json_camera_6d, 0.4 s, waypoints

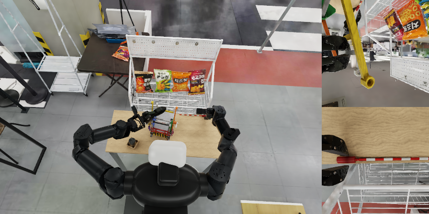R 391 77 1589, -6 18 98, 7 -98 18, 25. L 26 11 1270, 86 -43 28, 1 -52 -85, 10. Camera 1408, 3 -52 -85
{"right": {"position": [0.391, 0.077, 1.589], "rotation": [-0.996, -0.079, -0.042, 0.070, -0.981, 0.180], "gripper": 0.025}, "left": {"position": [0.026, 0.011, 1.270], "rotation": [-0.515, -0.733, 0.444, 0.010, -0.523, -0.852], "gripper": 0.010}}

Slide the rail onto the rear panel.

{"right": {"position": [0.391, 0.078, 1.593], "rotation": [-0.996, -0.077, -0.041, 0.068, -0.981, 0.181], "gripper": 0.025}, "left": {"position": [0.025, 0.011, 1.270], "rotation": [-0.514, -0.734, 0.443, 0.011, -0.522, -0.853], "gripper": 0.000}}
